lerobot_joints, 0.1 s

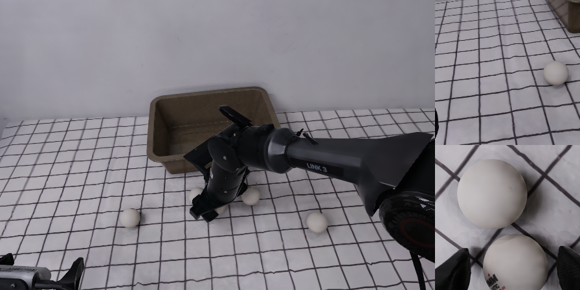R joints 45 126 -92 0 48 0, 337 40 22, 13 15 -98, 70 -71 -2, 57. L joints 6 3 0 -17 27 20, 174 291 132, 90 -1 -44, -4 -100 -7, 100. Camera 10 16 551, 69 3 -73, 0 -100 -4
{"right_j1.pos": 44.5, "right_j2.pos": 125.6, "right_j3.pos": -92.4, "right_j4.pos": 0.0, "right_j5.pos": 47.7, "right_j6.pos": 0.0, "right_grip.pos": 57, "left_j1.pos": 5.8, "left_j2.pos": 3.4, "left_j3.pos": 0.0, "left_j4.pos": -16.5, "left_j5.pos": 27.3, "left_j6.pos": 19.6, "left_grip.pos": 100}

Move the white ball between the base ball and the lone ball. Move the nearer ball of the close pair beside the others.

{"right_j1.pos": 47.0, "right_j2.pos": 120.4, "right_j3.pos": -86.2, "right_j4.pos": -8.6, "right_j5.pos": 41.9, "right_j6.pos": 7.0, "right_grip.pos": 58, "left_j1.pos": 3.2, "left_j2.pos": 19.5, "left_j3.pos": -7.1, "left_j4.pos": -17.2, "left_j5.pos": 28.2, "left_j6.pos": 17.2, "left_grip.pos": 100}
